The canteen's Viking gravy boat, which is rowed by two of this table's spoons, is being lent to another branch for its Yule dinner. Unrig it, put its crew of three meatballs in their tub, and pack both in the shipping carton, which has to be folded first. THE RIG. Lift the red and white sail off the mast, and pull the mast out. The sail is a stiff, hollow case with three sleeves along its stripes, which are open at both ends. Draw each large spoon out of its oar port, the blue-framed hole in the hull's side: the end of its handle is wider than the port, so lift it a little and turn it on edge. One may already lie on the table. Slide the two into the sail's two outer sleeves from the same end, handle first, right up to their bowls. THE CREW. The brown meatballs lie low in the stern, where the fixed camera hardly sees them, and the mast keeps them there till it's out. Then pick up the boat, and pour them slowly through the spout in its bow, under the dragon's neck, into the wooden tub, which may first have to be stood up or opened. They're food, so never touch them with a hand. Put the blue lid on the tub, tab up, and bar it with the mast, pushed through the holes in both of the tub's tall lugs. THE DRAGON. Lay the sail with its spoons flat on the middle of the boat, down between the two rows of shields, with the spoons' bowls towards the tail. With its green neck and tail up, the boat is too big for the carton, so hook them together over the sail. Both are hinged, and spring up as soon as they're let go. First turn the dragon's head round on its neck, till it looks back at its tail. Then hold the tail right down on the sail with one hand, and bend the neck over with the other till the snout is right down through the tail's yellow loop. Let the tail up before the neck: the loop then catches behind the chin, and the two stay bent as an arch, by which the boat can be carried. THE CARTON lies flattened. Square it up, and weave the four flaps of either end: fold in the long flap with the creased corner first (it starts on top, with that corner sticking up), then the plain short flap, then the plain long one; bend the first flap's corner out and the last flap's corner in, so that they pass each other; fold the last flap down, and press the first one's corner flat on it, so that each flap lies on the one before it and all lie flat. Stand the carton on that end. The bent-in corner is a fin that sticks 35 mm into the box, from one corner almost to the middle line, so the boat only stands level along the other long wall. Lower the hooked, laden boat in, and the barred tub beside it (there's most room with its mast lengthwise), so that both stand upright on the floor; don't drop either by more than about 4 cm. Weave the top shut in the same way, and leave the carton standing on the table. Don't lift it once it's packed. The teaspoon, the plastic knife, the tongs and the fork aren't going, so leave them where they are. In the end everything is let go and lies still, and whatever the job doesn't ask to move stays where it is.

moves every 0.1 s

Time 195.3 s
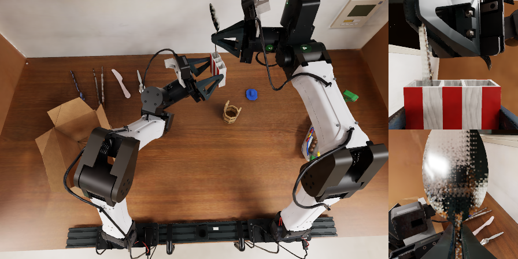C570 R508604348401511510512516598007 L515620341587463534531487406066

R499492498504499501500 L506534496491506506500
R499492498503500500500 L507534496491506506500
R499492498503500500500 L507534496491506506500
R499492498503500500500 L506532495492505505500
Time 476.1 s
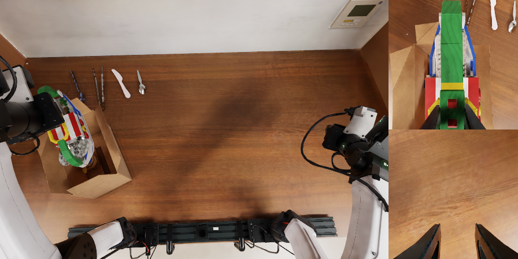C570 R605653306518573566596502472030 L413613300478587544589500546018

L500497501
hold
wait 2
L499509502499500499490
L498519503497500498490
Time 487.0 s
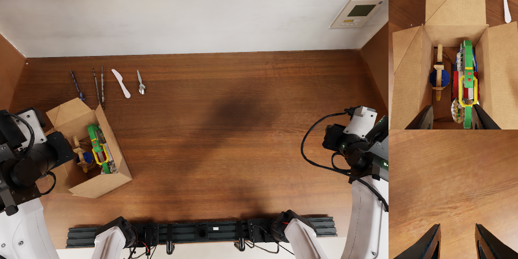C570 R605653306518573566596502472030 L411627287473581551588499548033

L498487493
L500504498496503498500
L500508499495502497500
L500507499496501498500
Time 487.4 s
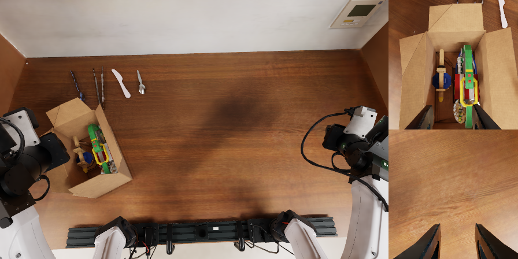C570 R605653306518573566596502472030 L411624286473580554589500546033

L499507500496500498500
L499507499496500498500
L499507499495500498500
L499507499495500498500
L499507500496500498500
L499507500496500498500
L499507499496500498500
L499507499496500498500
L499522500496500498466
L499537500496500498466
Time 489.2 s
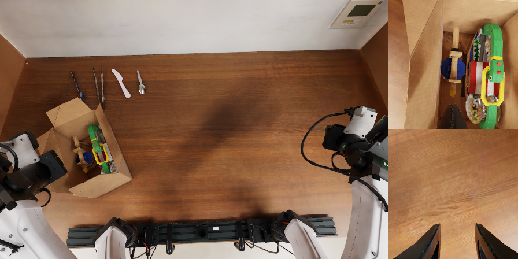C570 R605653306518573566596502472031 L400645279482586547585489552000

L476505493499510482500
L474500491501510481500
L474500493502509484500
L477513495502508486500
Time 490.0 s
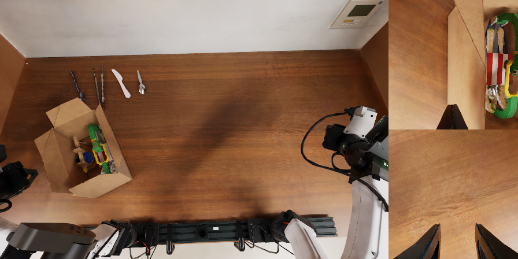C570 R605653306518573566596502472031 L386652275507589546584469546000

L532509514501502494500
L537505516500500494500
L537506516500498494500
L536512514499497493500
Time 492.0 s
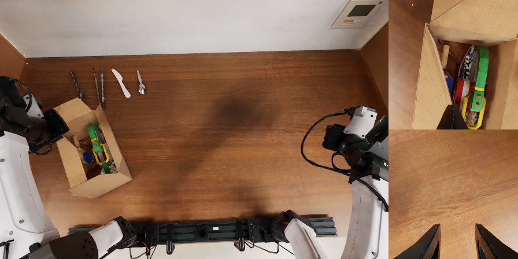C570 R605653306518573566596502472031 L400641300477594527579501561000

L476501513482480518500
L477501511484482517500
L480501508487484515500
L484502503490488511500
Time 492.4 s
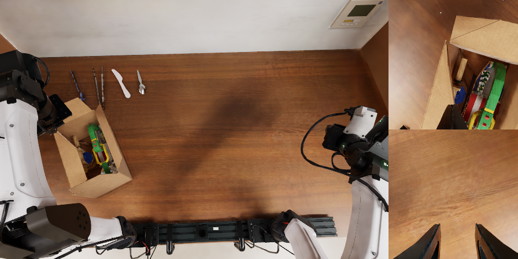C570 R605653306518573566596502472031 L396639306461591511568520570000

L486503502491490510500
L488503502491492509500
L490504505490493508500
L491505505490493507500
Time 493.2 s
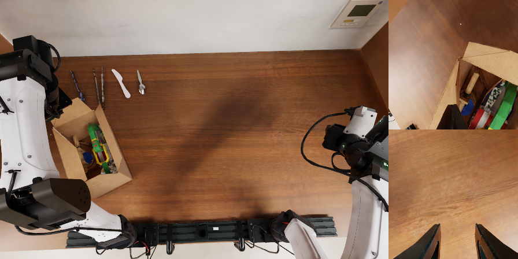C570 R605653306518573566596502472031 L392637310449586500557534575000

L495507498494497503500
L496507498494498502500
L496507498494499502500
L496508498494499501500
L497508497493499501500
L497508497493499501500
L497508498493499501500
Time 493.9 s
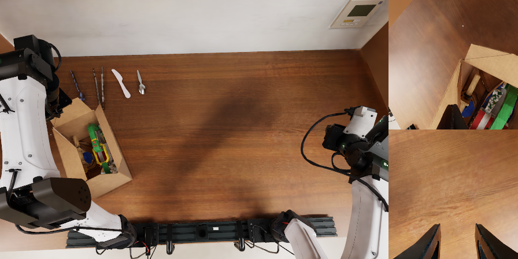C570 R605653306518573566596502472031 L392637310448585499555534576000

L497509498493499501500
L497509498494499501500
L497509498494499501500
L497509497493499501500
L497509497493499501500
L496517495496498496534
L495525494500498491534
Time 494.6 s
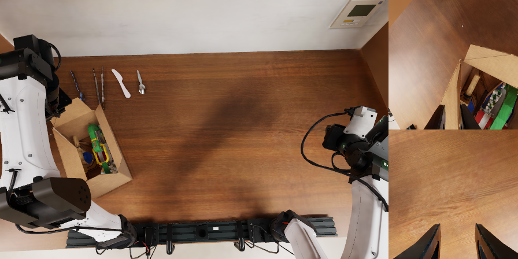C570 R605653306518573566596502472031 L392638311449586500555533577023

L496533492502498486520
L497532486504499483500
L499529487504500484500
L502527488503501485500
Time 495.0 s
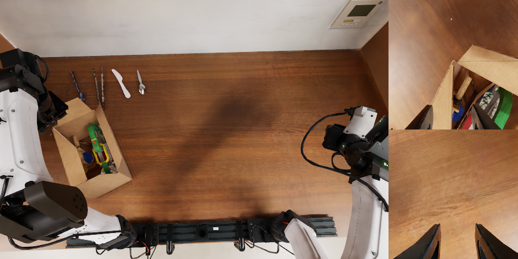C570 R605653306518573566596502472031 L389646309460592507556518581033

L503522491500502489500
L503522493497502492500
L501520494497501495500
L499519493496501496500
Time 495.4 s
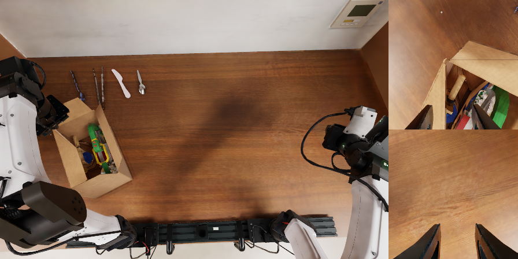C570 R605653306518573566596502472031 L390651310467594510558512581033

L498515491496500497500
L498514491496500498500
L498515492495500498500
L498516491495500498500
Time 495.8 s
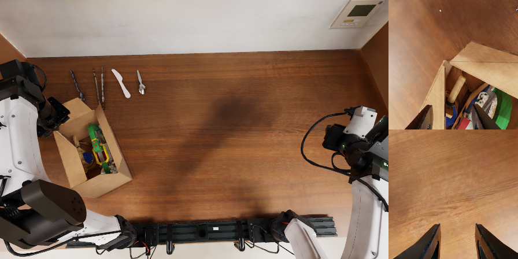C570 R605653306518573566596502472031 L389653310467594510558511581033

L496517492495500498500
L497516491495500498500
L498513491495500498500
L500512491495500498500
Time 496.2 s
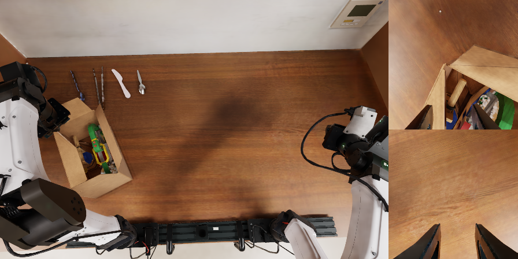C570 R605653306518573566596502472031 L388655310467594511558511581033

L500511491495500498500
L500510491495500498500
L499510491495500498500
L499510491495500498500
L499510491495500498500
L500510491495500498500
L500510492495500498500
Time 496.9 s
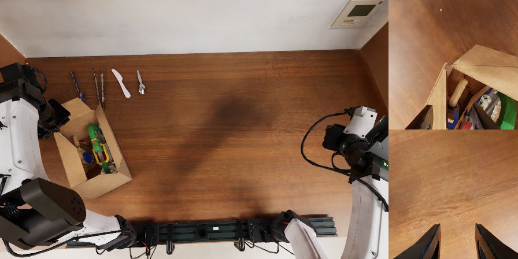C570 R605653306518573566596502472031 L388655309467594510558512581033

L500508493496500498500
L500508494496500498500
L500508494496500499500
L500507494496500499500
L500507493496500499500
L500507494496500499500
L500507494496500499500
L500507494496500499500
L500507494496500499500
L500507494496500499500
L500507494496500499500
L499506495497500499500
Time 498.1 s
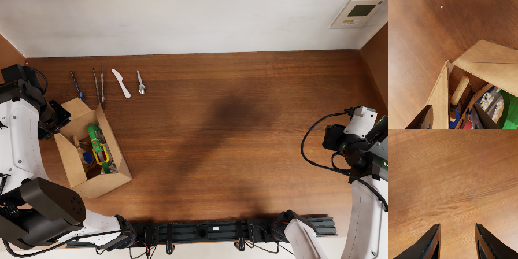C570 R605653306518573566596502472031 L388656308468594509558512580033

L499504497
L499503498
L500503498
L500503498
L500503498
L500503498
L499503498
L499503499
L499503499
L500503499
L500503499
L499502500
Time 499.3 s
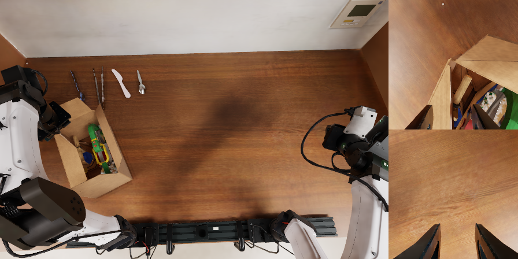C570 R605653306518573566596502472031 L388657308469595507559513580033

hold
hold
hold
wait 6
L499499500500500500492
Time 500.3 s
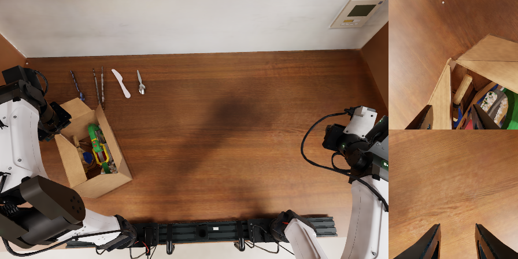C570 R605653306518573566596502472031 L388657307469595507559513580031

L499499500500500500492
L499498501500500501484
L500498502501500501484
L500498502501500501487
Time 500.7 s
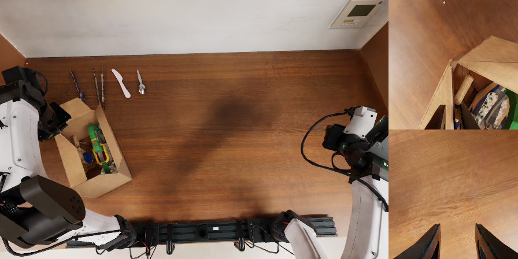C570 R605653306518573566596502472031 L388658307469595506558514580010

L500498501501500500491
L501498501500500500493
L501498502
L501498502
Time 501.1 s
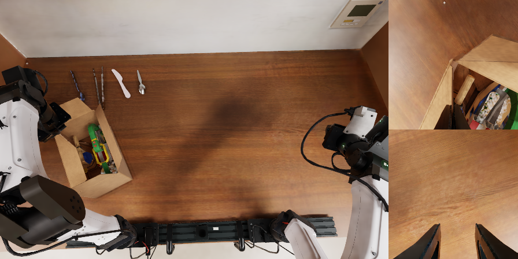C570 R605653306518573566596502472031 L388658307469595506559515579003

L500498503
L500498503
L500498503
L500498503
L500498503
L500498503
L501498502
L501498502
L501498502
L501498502
L501499502
L501499501
L501499501
L501499502
L501499502
L501499501
L501499500509498497498
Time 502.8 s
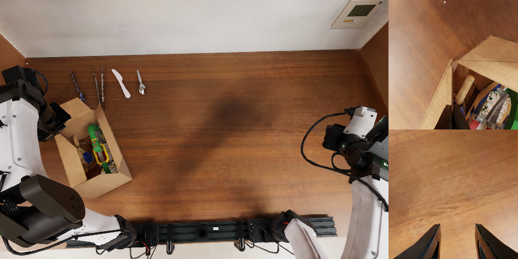C570 R605653306518573566596502472031 L388658307469595506559515579003

L500499499515497493498
L501500497521497490498
L501500497522497489498
L502500496522499489498
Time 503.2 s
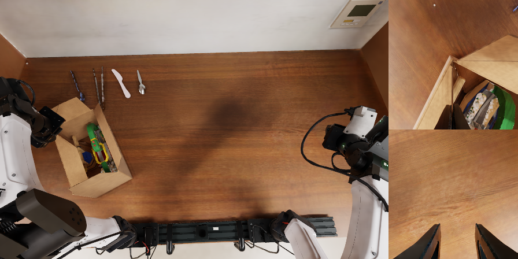C570 R605653306518573566596502472031 L387658307477595523555493583002

L503500496522500489498
L503501496522500489498
L504501496522501489498
L504501496522501489498
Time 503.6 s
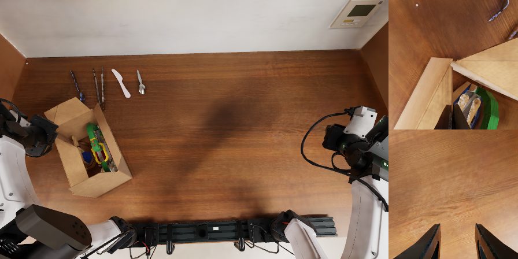C570 R605653306518573566596502472031 L386659306487589544550467580002

L504502496523502490498
L504502496523502490498
L504502496522503490498
L505501497515503493498
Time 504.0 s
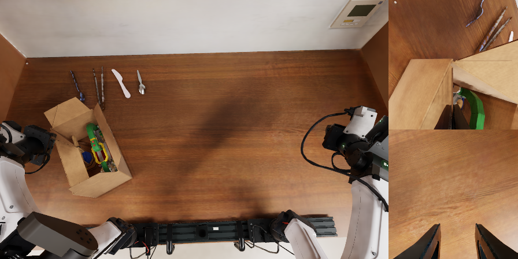C570 R605653306518573566596502472031 L386660305496577564543444570002

L505500498508503497498
L505500498504503500498
L504500498503502501498
L504500498502502502498
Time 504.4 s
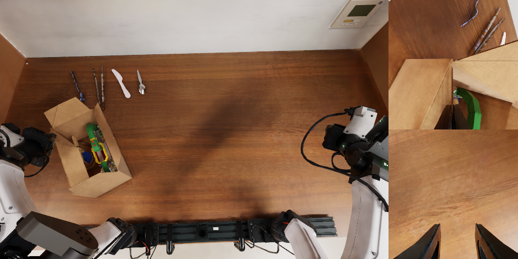C570 R605653306518573566596502472031 L386660305498575566542440568002

L504500498502502502498
L504500498502502502498
L504500498502502502498
L504500498502502502498
L504500498502502502498
L503500498
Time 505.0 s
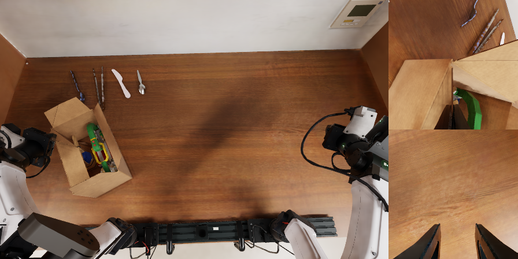C570 R605653306518573566596502472031 L386660305497574568542440568002

L503500498
L503499498
L503499498
L503499498
L503499498
L503499498
L503499499
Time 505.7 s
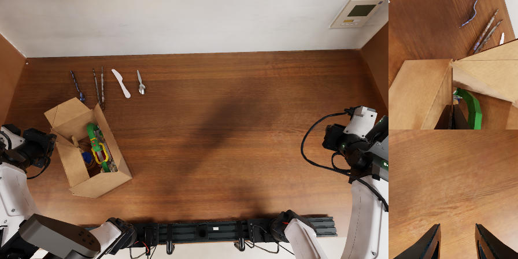C570 R605653306518573566596502472031 L386660304497573568542439567002

L502499500
L502499500
L502499500
L502499500
L502499500
L502499500
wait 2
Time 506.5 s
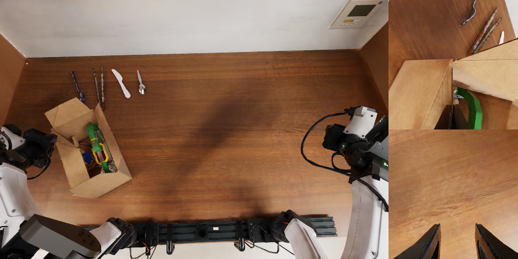C570 R605653306518573566596502472031 L387660304498573568543440567002

hold
L500499501500501500520
L500499501500500500520
L499499501500499500513
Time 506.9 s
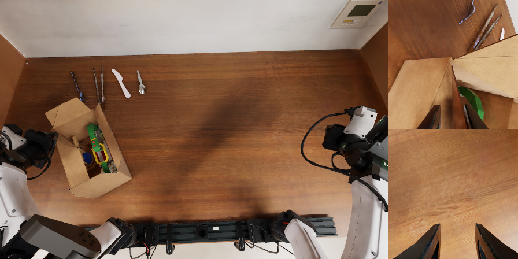C570 R605653306518573566596502472031 L387660304498574568546440566021

L498499501
L498500501
L498500501500497498500
L498500501500497498500
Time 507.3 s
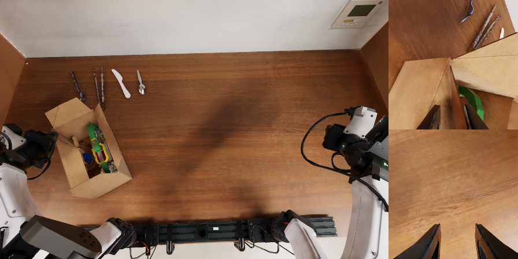C570 R605653306518573566596502472031 L387660304498573568547441565021

L498501501500497498500
L498500501500497497500
L498500501500497497500
L498500502500497497500
L498500502500497497500
L498500501500497497500
L498500501500497497500
L498500502500496498500
L497500502500496498500
L497500501500496497500
L497501501500496497500
L497500502500496497500
L498487496500496497500
L498473490500496497500
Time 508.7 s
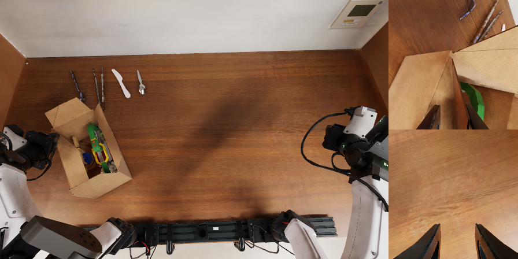C570 R605653306518573566596502472031 L389660302501575566545441567021

L497458487501497501500
L496448488502499504500
L496461495502499504500
L494477502503499503500
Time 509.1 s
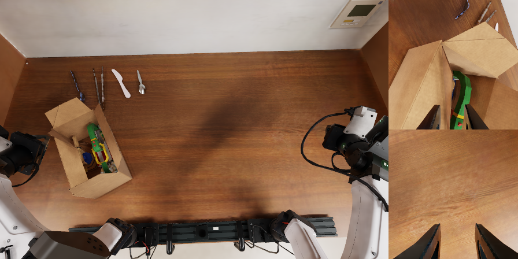C570 R605653306518573566596502472031 L389648297499575566547442567021

L494491504
L495494503
L495494503501497499500
L495494504501497499500
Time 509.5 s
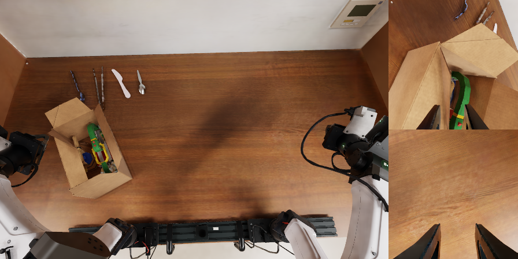C570 R605653306518573566596502472031 L389648297499575566548442566021

L495494504501497499500
L495494504501497499500
L495494504501497499500
L495494504501497499500
L495494504501497499500
L495495503501497498500
L496498502500497498500
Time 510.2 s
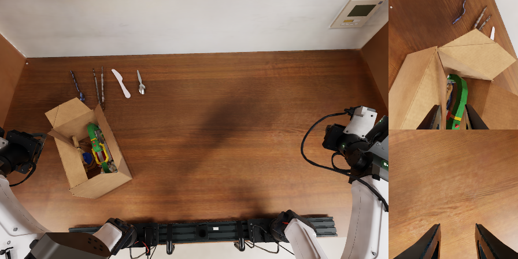C570 R605653306518573566596502472031 L388645298498574567548442565021

L498502502500498498500
L498503501
L498503501
L498503501
L498503501
L498503501
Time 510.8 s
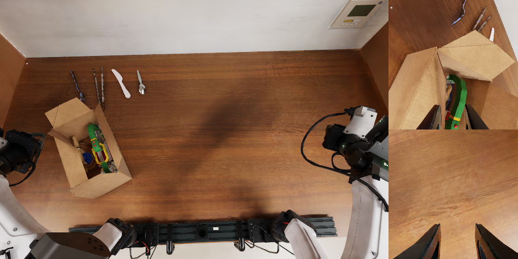C570 R605653306518573566596502472031 L388645298498574567547442566021

L499503501
L499502501
hold
hold
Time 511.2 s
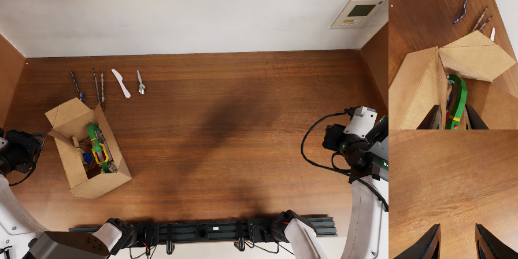C570 R605653306518573566596502472031 L388646298498574567546441566021

L510501490496503504492
L522501480493507508492
L527500475492509510488
L530500472491511514490
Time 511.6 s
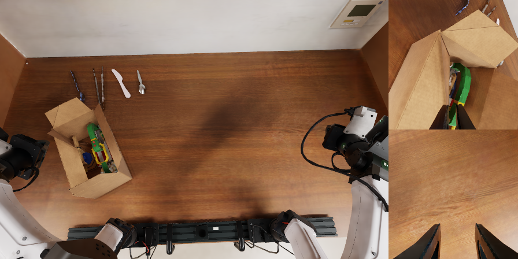C570 R605653306518573566596502472031 L393644293497577564551446567004

L531505470489513515493
L530508472489512513500
L529507471488513514500
L530508469488513514500
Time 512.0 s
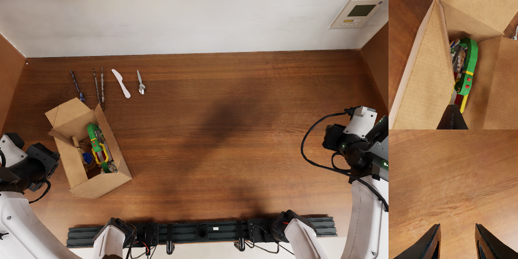C570 R605653306518573566596502472031 L404644284495582557564459565000

L528508470488512514500
L528507469488512515500
L528508468487512515500
L525509469488511513500
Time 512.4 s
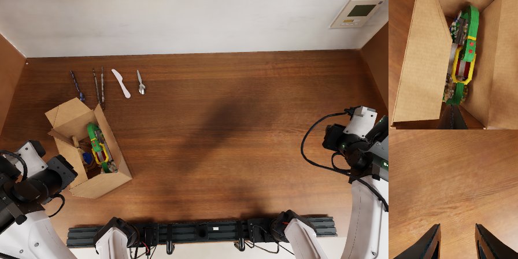C570 R605653306518573566596502472031 L414643275491586550577474559000

L524509469487510514500
L526510467486511514500
L523509469487509513500
L514521474490505512500
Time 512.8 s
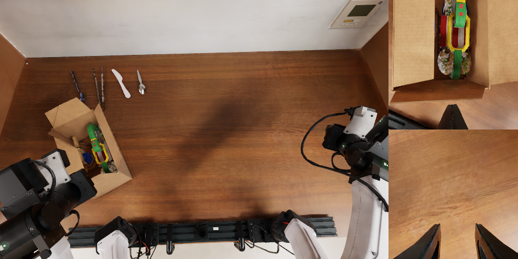C570 R605653306518573566596502472031 L425644267487589544587489547000

L508535480491502510500
L501531485492499507500
L490518501495497505500
L482509516497496504500
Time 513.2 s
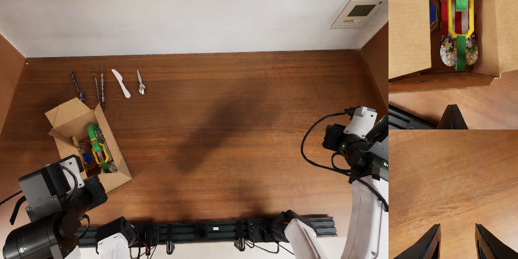C570 R605653306518573566596502472031 L426650266483589541589496545000

L481513522496498503500
L482518522495498502500
L484525518496498502500
L486530514496499501500
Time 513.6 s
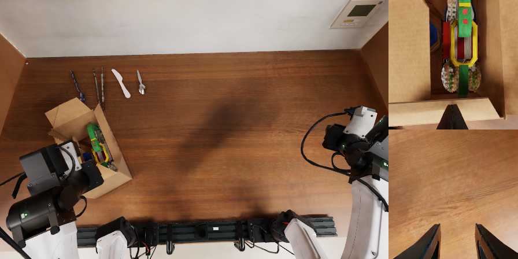C570 R605653306518573566596502472031 L421654276482589541589497546000

L490532506496499501500
L494531501495500501500
L498510496496500501500
L499491494495500500500
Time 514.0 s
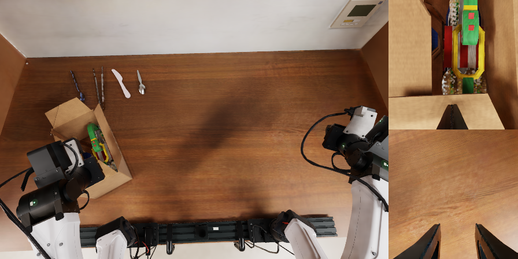C570 R605653306518573566596502472031 L420659278482590539588497547000

L503467499495500503500
L504447508498500506500
L512460518497499511500
L518480524495497514500
